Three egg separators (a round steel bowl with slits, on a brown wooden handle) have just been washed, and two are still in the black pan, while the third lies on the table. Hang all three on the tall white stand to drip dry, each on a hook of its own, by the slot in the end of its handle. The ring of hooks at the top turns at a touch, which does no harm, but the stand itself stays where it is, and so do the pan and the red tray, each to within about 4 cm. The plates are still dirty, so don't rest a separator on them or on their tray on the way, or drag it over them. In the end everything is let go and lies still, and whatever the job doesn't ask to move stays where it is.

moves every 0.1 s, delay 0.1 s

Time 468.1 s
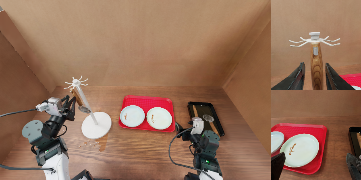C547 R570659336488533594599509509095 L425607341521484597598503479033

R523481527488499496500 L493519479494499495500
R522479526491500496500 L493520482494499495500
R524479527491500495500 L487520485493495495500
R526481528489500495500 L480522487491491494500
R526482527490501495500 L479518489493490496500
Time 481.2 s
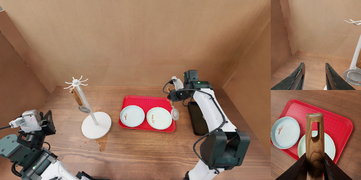C547 R551643370465580548591518537024 L400613325478503598598501522033

R467480491506495508500
R466481491506494507500
R463480490508494507500
R457478488509492508500
R467481489506494507500
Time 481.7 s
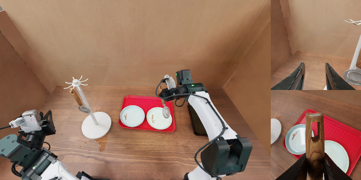C547 R534636368454571553585519548024 L400613325478503598598501522033

R467482489506495507500
R464484490507494508500
R457483487508493508500
R468486488506495506500
R468486488506495506500
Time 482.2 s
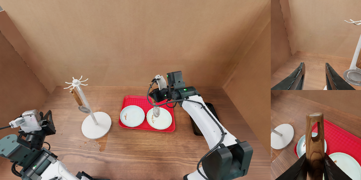C547 R520632365444562555579519558024 L400613325478503598598501522033

R465484490507495507500
R459483488508493507500
R470487490505495505500
R471487490506496505500
R467485491508496506500
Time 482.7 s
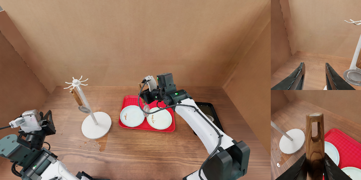C547 R507628363436554555573519566024 L400613325478503598598501522033

R460484488508494507500
R471488490505496505500
R472490492505496505500
R467490493506496505500
R459490491507494505500
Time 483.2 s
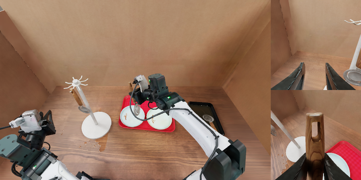C547 R491621360427541554564515575024 L400613325478503598598501522033

R468497494504496503500
R468499498504496503500
R465494499506496505500
R457490496507495506500
R466492497505496504500
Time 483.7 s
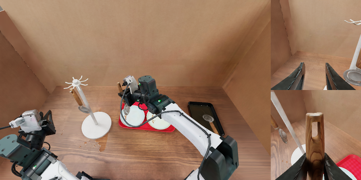C547 R479619357421534551557511581024 L400613325478503598598501522033

R466488498506496505500
R463481499509496507500
R459479497510495507500
R467485497507496505500
R473488501507496505500
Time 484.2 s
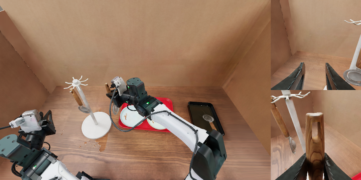C547 R464617355415526546550508586024 L400613325478503598598501522033

R476487503507496505500
R476487502508496505500
R477488500507496504500
R480489499506496504500
R483489500506497504500
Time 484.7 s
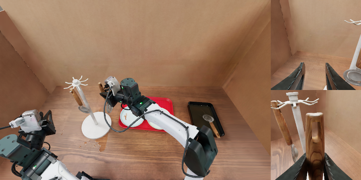C547 R457616356413519545546504589024 L400613325478503598598501522033

R486489500505497503500
R486490500504497503500
R485490500505496503500
R484491500505496504500
R485491499505496504500
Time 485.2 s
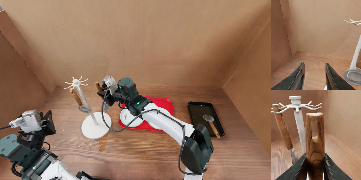C547 R453615356411516544544502590024 L400613325478503598598501522033

R488492499504497503500
R490491498503497502500
R492490499503498502500
R492491499503498502500
R492493499502498502500
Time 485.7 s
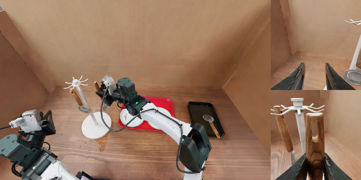C547 R452614356411514542543501590024 L400613325478503598598501522033

R492494499502498502500
R494495498502498502500
R497496499
R499497500
R499498500
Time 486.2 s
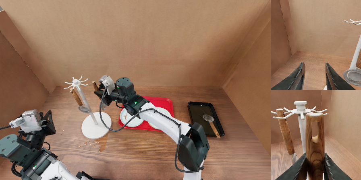C547 R450613356410513541541500591024 L400613325478503598598501522033

hold
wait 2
R497500498
R494501497
R494501497
R494501498
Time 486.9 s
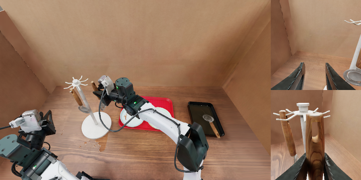C547 R448613355409512540540499592024 L400613325478503598598501522033

R494500499
R494500499
R496500500
R496501502
R496502504
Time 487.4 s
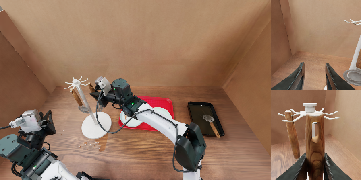C547 R445613353408511538538499592024 L400613325478503598598501522033

R497502505499503499500
R499503504
R501502503
R502502503
R502502503
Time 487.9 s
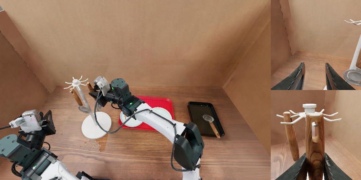C547 R444613354409511539539499592024 L400613325478503598598501522033

R502502503
R501501502
hold
hold
hold
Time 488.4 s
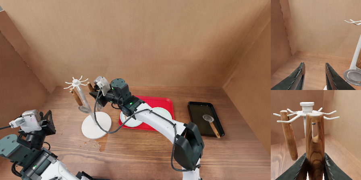C547 R445613355409512541541499591024 L400613325478503598598501522033

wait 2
R500500500
R497501500
R495500501
R491502501
R490504502
R490506502
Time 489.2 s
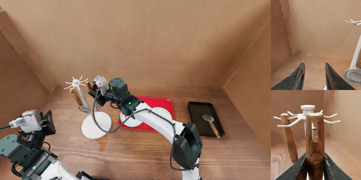C547 R443612355409512541541499591024 L400613325478503598598501522033

R490505502
R492504502
R492503502
R492504503
R493504502
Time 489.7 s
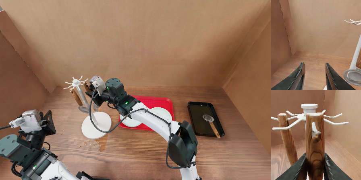C547 R439613355409512540541499591024 L400613325478503598598501522033

R496505502
R498504501
R499503501
R499502501
R499503501
R500503501
R500503501
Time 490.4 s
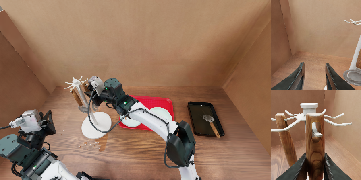C547 R438613356409512541541499591024 L400613325478503598598501522033

hold
hold
R500501500500500500514
R500501500500500500514
R500501500500500500509
hold
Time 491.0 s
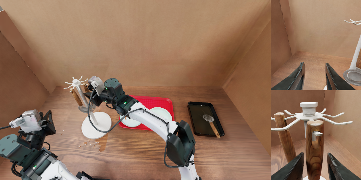C547 R438614356409512541541499591037 L400613325478503598598501522033

hold
hold
R505501500
R509501499
R520503498
R531502495
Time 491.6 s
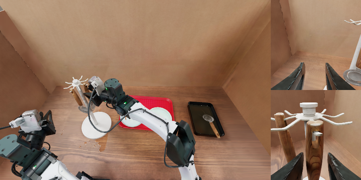C547 R438615356409512541541499591038 L400613325478503598598501522033

R541493493499501501500
R549480494499504504500
R552480495494508506500
R551487496490512506500
R550496499485516506500
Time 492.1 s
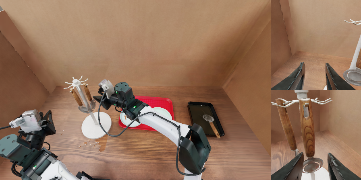C547 R451617353411515544545505589038 L400613325478503598598501522033

R550500502483519506500
R552501504482520506500
R554502505482521506500
R554502505482522506500
R554503504482522506500
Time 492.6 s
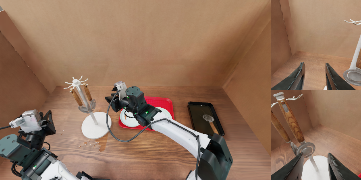C547 R467620352421521558562525574038 L400613325478503598598501522033

R554504504482522506500
R554505504482522506500
R553505504482522506500
R553506503483522507500
R553505502483522507500
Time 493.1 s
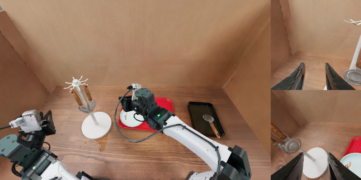C547 R485623352437534570576544548038 L400613325478503598598501522033

R553506501483522507500
R552506501483522507500
R552506501483522507500
R551505501484521507500
R550501501485521507500
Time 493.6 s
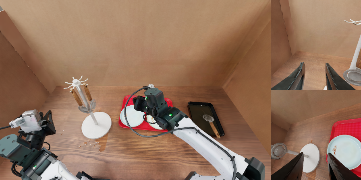C547 R503628351455550574582556513038 L400613325478503598598501522033

R549497500486521508500
R547492500487521508500
R547488500488521509500
R546488500489521509500
R545490499489520509500
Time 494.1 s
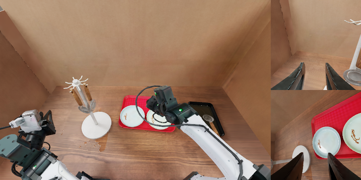C547 R521634351472567569578557475038 L400613325478503598598501522033

R543493498488519509500
R542495498488519508500
R540499499488519508500
R539506500489521507500
R539512500490522507500
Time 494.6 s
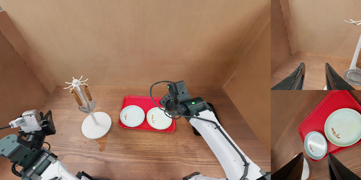C547 R541635350487579560561555442038 L400613325478503598598501522033

R540514499491523506500
R541516498491523506500
R542521497490524505500
R542525496489524505500
R543528495489525504506
